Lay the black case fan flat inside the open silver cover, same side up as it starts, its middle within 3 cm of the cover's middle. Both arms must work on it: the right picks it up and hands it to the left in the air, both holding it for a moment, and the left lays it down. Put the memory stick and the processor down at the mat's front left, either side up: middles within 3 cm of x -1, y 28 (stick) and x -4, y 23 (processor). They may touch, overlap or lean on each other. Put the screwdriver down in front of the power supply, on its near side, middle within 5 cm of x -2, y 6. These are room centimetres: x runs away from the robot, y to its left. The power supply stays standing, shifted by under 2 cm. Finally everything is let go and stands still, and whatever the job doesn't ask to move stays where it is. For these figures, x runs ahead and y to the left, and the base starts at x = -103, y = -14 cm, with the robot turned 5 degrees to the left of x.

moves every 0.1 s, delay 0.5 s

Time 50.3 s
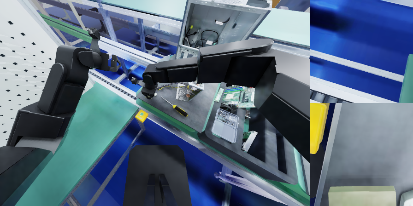C560 R492611330493600503529499596041e567532312 L446568350520564575597500474093e396575259

R495506495499499500511
R495506495499499500509
R496506495
R498504496
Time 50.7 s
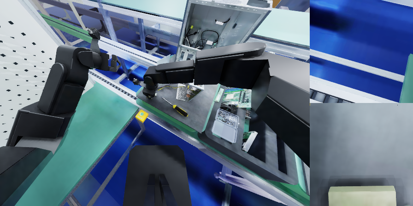C560 R494616331495600503531499595041e565534312 L446568350520564575596500474093e396575259

R500501499
hold
hold
hold
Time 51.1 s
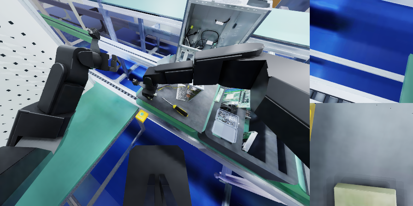C560 R492617330495600502531500595051e564535312 L446568350520564575596500474093e396575259

hold
R504485497500501500500
R509470494
R525459481500507502500
R543454477502514502500
R554455468502515503493
R550458460501512504493
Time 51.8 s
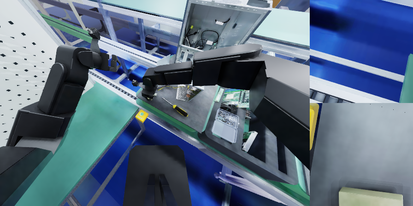C560 R493617330495600502532499595051e567534312 L446568350520564575596500474093e396575258

R551460459501511505492
R555462465502513504500
R561467472503517503500e563478467
R562472477504519504500e562479461
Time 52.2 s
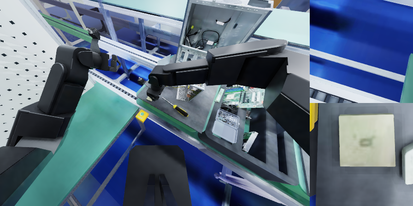C560 R507607322498600504549498587048e581531309 L446568350520564575596500474093e396575259

R567480484505523503500
R570488488506527503500
R569496494506527503500
R569502496504527503500
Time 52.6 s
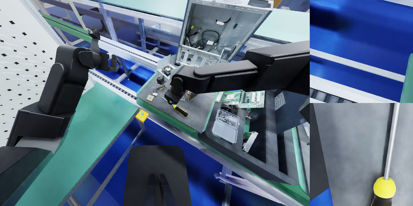C560 R530596309496600505567499574041e604526299 L446568350520564575596500474093e396575259

R569505506505529503500
R569507515506531502500e531504446
R567512525501533501500e518507463
R564516531497535501500
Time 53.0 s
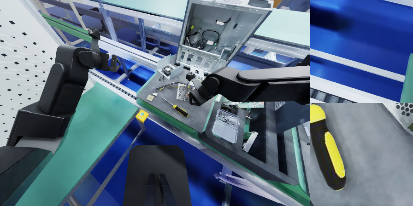C560 R557593306496599515589496546041e625523281 L446568350520564575596500474093e396575259

R561516545497535500500
R558518549495535501500
R553520553495535500500
R545521554495533501500
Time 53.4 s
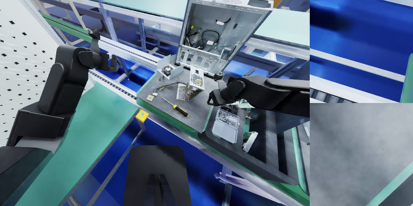C560 R584600310500598518600499502041e638525264 L447568350520564574596500474093e396575259

R534516542496525502500
R530510532498520501500
R518501517499511501500e494507507
R506495510501505501500
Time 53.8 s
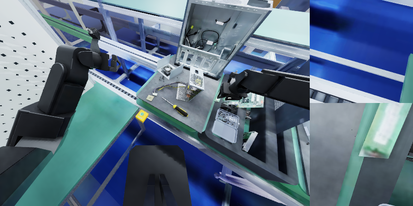C560 R604607325507599510592497461041e637528265 L447568350520564574596500474093e396575259

R499495504
R496496502
R496495503
R496495503
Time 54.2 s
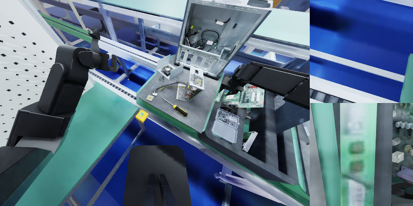C560 R615613336508600501579495439041e632533272 L446568350520564575596500474093e396575259

R497496502
R498497501
R499498501
R499498500
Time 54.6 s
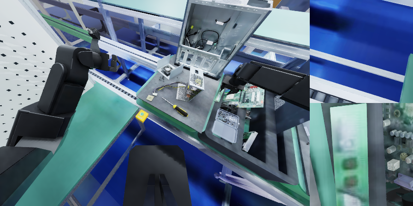C560 R615613337508600502578495438041e631535273 L446568350520564575596500474093e396575259

R499498500
hold
hold
hold
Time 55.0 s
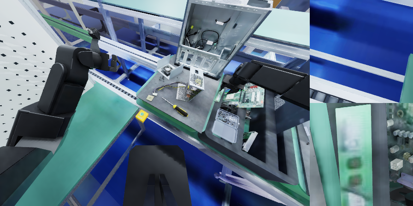C560 R614612337507600503578496438041e631535272 L446568350520564575596500474093e396575259

hold
R500506499
R500514498
R500520496
R499522496
R501516499
R502511500
R502508500
R502507500
R502507499
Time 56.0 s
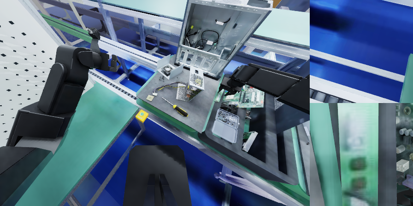C560 R613618336506600503579497439041e631537272 L446568350520564575596500474093e396575259

R502507499
R501506500
R501507499
R502506499499500499469
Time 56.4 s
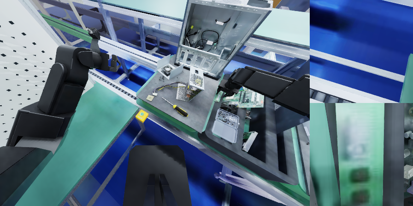C560 R613621336506600503579497439041e630539273 L446568350520564575596500474093e396575259

R502506499499500499469
R504504497499501499481
R505502497499501499485
R505500497499501498485
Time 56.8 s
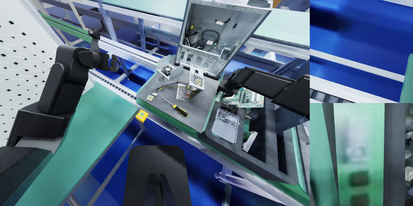C560 R613621337506600503579497438040e630540273 L446568350520564574596500474093e396575259

R505499497499501498485
R503483498
R503467499
R501458503
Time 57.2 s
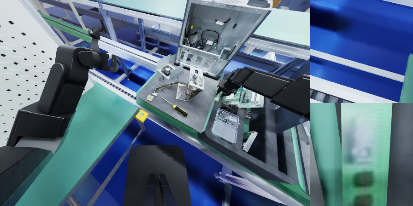C560 R612621337505600504579498439025e629540273 L446568350520564575596500474093e396575259

R507452506503499499490
R507471502
R505487500
R504497499
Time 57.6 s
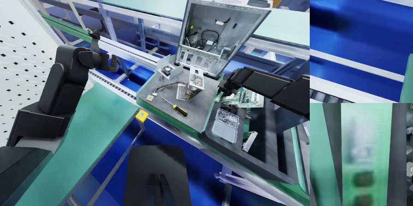C560 R611619335505600501578497438025e630538273 L446568350520564575596500474093e396575259

R504497499
R504497499
R504497499
R504496500
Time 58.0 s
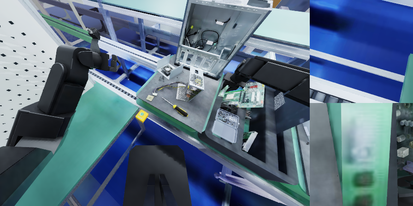C560 R612608337504600503578498438025e632533272 L446568350520564575596500474093e396575259

R504496501
R503496501
R501497500
hold
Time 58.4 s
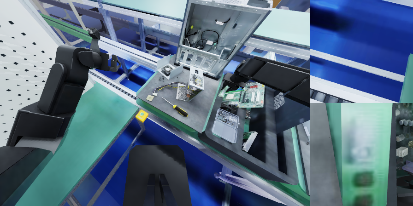C560 R612608337505600503579498438025e632532272 L446568350520564575596500474093e396575259

hold
hold
hold
R495485504503496502490
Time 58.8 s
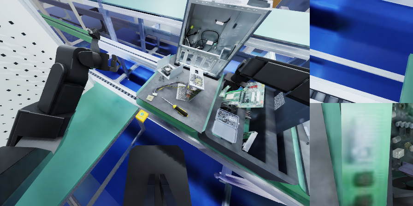C560 R613607337506600503579497438025e632531272 L446568350520564575596500474093e396575259

R490471507506493503490
R481451513512490506490
R471441516516486509490
R459439517515485510490
R452442516513486508490
R440453515507488506490e488497520
R434460514501490504490e479496535
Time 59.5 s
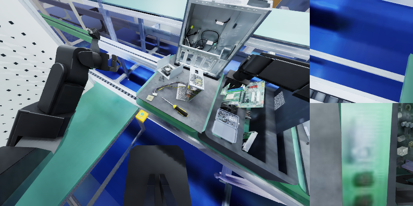C560 R610599339502599510584503445025e634528270 L446568350520564575596500474093e396575259

R422469518500490503490
R420473516500490502490
R423485511498490501490
R424491509498490501490
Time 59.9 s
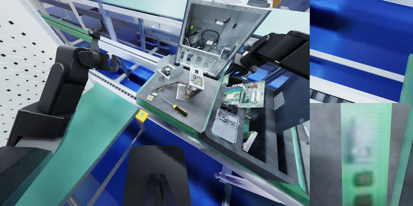C560 R597578343491597523590518460025e634523270 L447568350520564574596500474093e396575259

R424500508498492501490
R425508507497493500490
R430523504496495499490e447510536
R433530503497497499490
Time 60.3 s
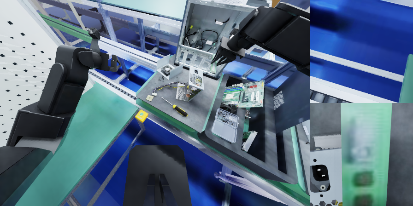C560 R569567349485597521593521470025e623521285 L446568350520564575596500474093e396575259

R437540497496498500490
R439549495495498500490
R440555491494498499490
R441551494495499499490
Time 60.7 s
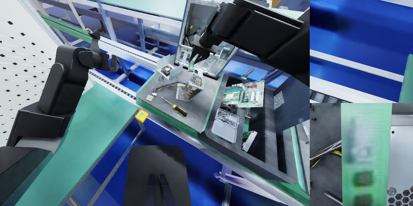C560 R541569351484597518596520478025e605523299 L446568350520564575596500474093e396575259

R440550493495499499490
R442552493495499499490
R444552492495499499490
R446551492495500498490
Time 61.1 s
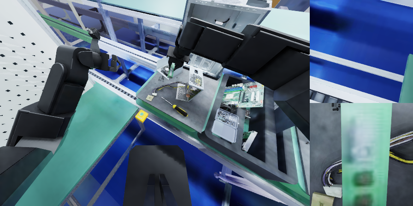C560 R519583351485598516596518481025e585532308 L446568350520564575596500474093e396575259

R463547493496501498490
R479543494496501499490
R494532495497502499490
R501523497497503499490
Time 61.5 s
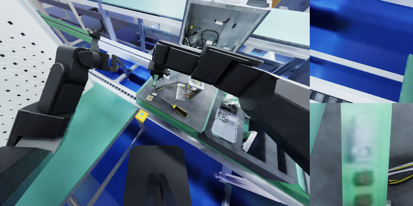C560 R497600350485598513597517483025e565543310 L446568350520564575596500474093e396575259

R499512496
R499508496
R497507495498500501514
R497506495498500501513
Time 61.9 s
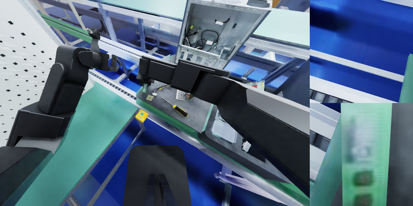C560 R486613349487599510598515484025e552550308 L446568350520564575597500474093e396575259

R498507494498501500511
R497506494
R498505496
R497502497
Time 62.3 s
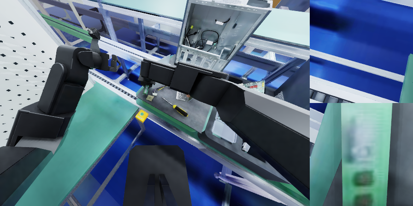C560 R487615350487599510598514483026e551551307 L446568350520564575596500474093e396575259

R496499498
R496499498
R497499498
hold
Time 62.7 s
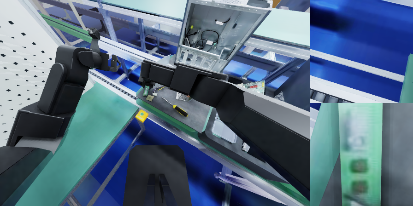C560 R488617349488599509597514482036e551552307 L446568350520564575596500474093e396575259

hold
hold
hold
R501486499
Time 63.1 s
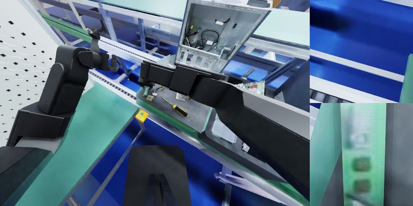C560 R486617348488599509598514483036e551552307 L446568350520564575596500474093e396575259

R501473498
R503454492507494500500
R505440489513490500500
R511437482516486500500
R513440476516485500500
R509450476514487500500
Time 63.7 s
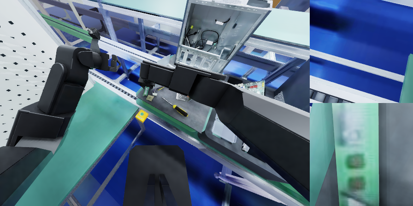C560 R486616346488599507597513481036e552551308 L446568350520564575596500474093e396575259

R506458481512489500500
R505477490506493500500
R505488499504497500500
R507495504
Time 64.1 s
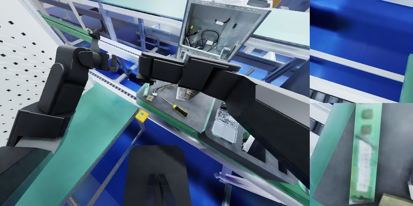C560 R489595339487597521599514495036e559544310 L446568350520564575596500474093e396575259

R506496504
R506496504
R506496503
R505496504
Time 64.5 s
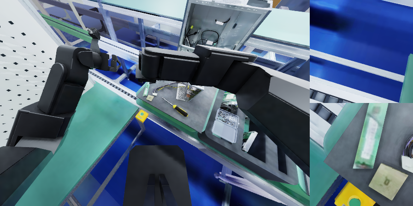C560 R489586333483595528599515506036e564538312 L446568350520564575596500474093e396575259

R502496502
R501497501
hold
hold
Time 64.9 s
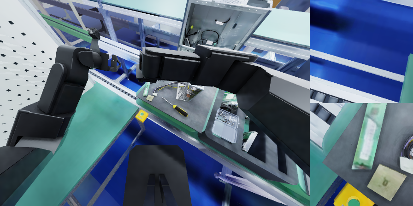C560 R490586333484594529599515506036e564538312 L446568350520564575596500474093e396575259

hold
hold
hold
hold
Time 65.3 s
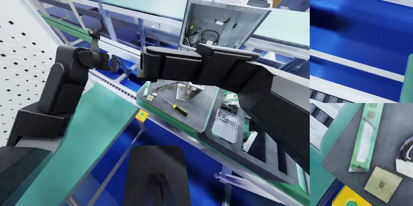C560 R490585334484594529599515506036e565537312 L446568350520564575596500474093e396575259

hold
hold
hold
hold
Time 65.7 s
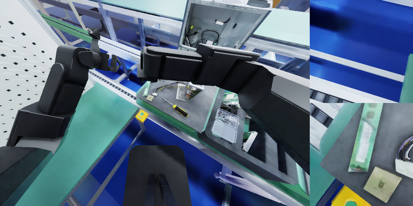C560 R491585334484594530599515506036e565537312 L446568350520564575596500474093e396575259

hold
hold
hold
hold
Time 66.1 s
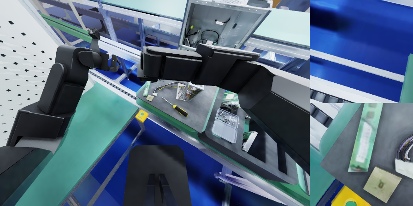C560 R491585334484594530599515506036e565537312 L446568350520564575596500474093e396575259

hold
hold
hold
hold
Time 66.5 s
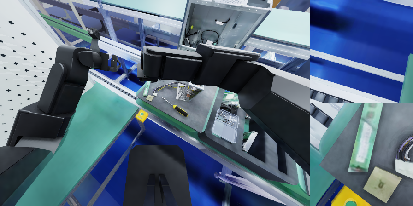C560 R491585334484594530599515506036e565537312 L446568350520564575596500474093e396575259

done
